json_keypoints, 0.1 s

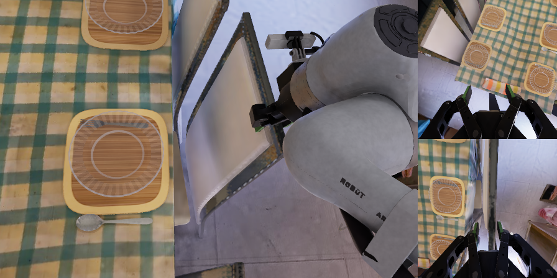R 625 -475 274, 20 1 -98, -17 -99 -4, 50. L 348 446 392, 48 0 -88, 1 -100 1, 87. Camera 427 -166 859, 32 -28 -91, -39 -91 15
{"right": {"points": [600.9, -475.6, 391.8, 630.6, -440.0, 275.7, 618.9, -509.2, 272.8]}, "left": {"points": [291.2, 446.6, 497.2, 349.2, 392.5, 392.4, 347.7, 499.6, 391.0]}}

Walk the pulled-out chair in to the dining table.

{"right": {"points": [576.4, -474.3, 389.7, 600.6, -443.0, 271.2, 588.5, -511.7, 271.1]}, "left": {"points": [291.2, 446.6, 497.2, 349.1, 392.5, 392.4, 347.7, 499.7, 391.1]}}
